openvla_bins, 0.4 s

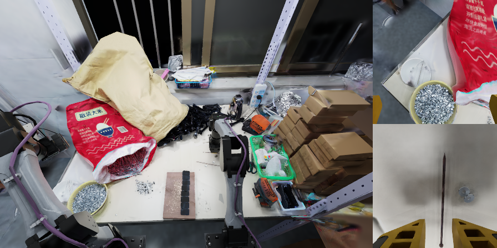R 165 151 951, 3 68 73, -7 73 -68, 20. L -498 104 559, -42 23 88, 72 -50 47, 93. Camera 827, -1 -69 -72

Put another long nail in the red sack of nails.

129 130 130 129 128 128 52 128 128 128 128 128 128 255
